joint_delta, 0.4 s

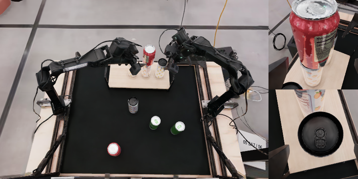R joints -48 91 80 -54 -17 -31, 249 -177 201, 10 49 -86, 97 -24 -2, 79. L joints 25 102 91 -22 0 0, 221 -17 283, 36 -77 -53, -90 -43 0, 79. Camera -291 3 1048, 40 1 -92, 1 -100 0

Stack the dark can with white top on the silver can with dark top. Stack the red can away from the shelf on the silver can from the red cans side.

R552366451447520558501 L411300258517503500501
